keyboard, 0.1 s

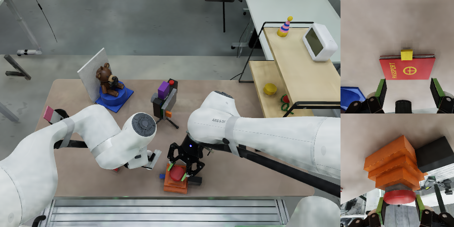R 38 790 236, -40 77 -50, 79 0 -62, 56. L -177 804 321, -34 93 15, -39 0 -92, 78. Camera 879, 1 85 53, 100 -2 0

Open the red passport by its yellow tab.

R> x39 L> d3 f2 s2
